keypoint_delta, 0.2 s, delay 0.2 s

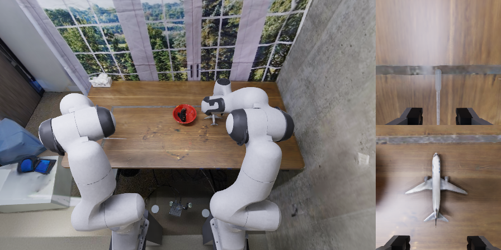R 192 1000 745, 1 100 0, 100 -1 1, 55. L -524 1030 633, 18 98 -1, 2 1 100, 32. Camera 1125, 1 83 55, 100 -1 0

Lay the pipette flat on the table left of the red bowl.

R511427427478500501516501502 L501502500500500504500500495
